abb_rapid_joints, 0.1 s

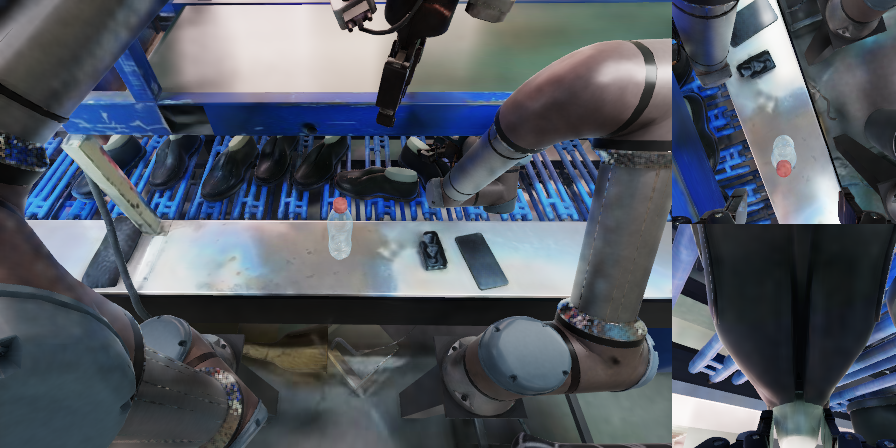R joints -86 -127 -122 28 117 -21, 640 -269 75, 64 49 -59, -61 79 0, 37. L joints -130 -90 -68 -114 95 -109, 281 -76 490, 3 10 -99, -94 35 0, 69. Camera -117 -3 774, 56 1 -83, 1 -100 -1
T_ROB_R: MoveAbsJ [-86.1,-127.3,-122.0,27.5,116.6,-20.8], vmax, fine, tool0;
T_ROB_R: g_MoveTo 36.9;
T_ROB_L: MoveAbsJ [-129.7,-90.3,-67.6,-114.3,95.1,-108.8], vmax, fine, tool0;
T_ROB_L: g_MoveTo 69.3;

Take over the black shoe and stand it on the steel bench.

T_ROB_R: MoveAbsJ [-86.6,-127.5,-122.4,29.5,117.2,-20.2], vmax, fine, tool0;
T_ROB_R: g_MoveTo 0.0;
T_ROB_L: g_MoveTo 69.6;
